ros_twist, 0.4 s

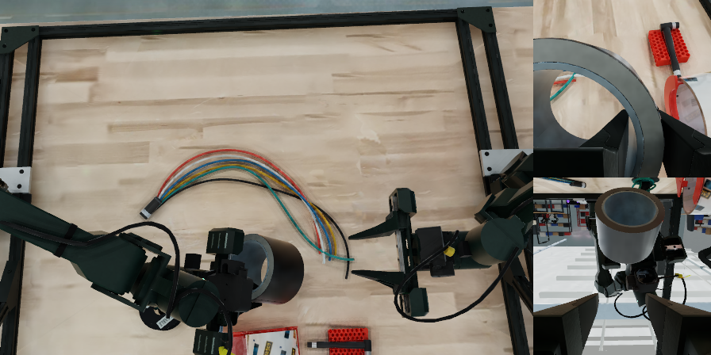R -123 -148 168, 0 100 -1, -100 0 -1, 47. L -175 9 118, -7 -73 -68, -99 15 -5, 17. Camera -234 -5 953, 29 -1 -96, -4 -100 0

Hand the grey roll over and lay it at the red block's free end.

right_twist: {linear: {x: 0.000, y: 0.000, z: 0.000}, angular: {x: 0.00, y: 0.00, z: 0.00}}
right_gripper: {position: 0.046}
left_twist: {linear: {x: -0.021, y: -0.043, z: 0.034}, angular: {x: -0.51, y: 0.07, z: 0.07}}
left_gripper: {position: 0.000}
